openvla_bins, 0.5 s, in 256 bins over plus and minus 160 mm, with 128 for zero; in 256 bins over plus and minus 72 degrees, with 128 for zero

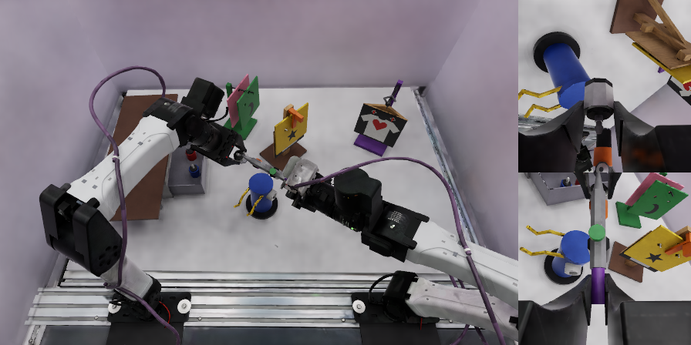R 71 19 696, -71 -38 59, 47 -88 0, 13. L -55 -46 778, 30 16 94, 47 -88 1, 31. Camera 827, -3 -54 -84

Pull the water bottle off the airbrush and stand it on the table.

128 128 128 128 128 128 0 128 128 128 128 128 128 0
